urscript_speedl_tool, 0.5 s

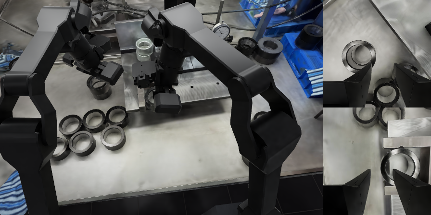R -13 476 337, -22 97 -6, -11 4 99, 34. L -199 505 442, 13 97 19, 87 -2 -49, 34. Camera 632, -1 84 54, 100 1 0

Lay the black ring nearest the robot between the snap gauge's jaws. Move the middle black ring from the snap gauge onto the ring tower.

speedl(in_tool([-0.009, -0.014, -0.018, 0.00, 0.00, 0.00]), a=5) # right
rq_move(153) # right
speedl(in_tool([-0.002, 0.015, -0.020, 0.00, 0.00, 0.00]), a=5) # left
rq_move(156) # left
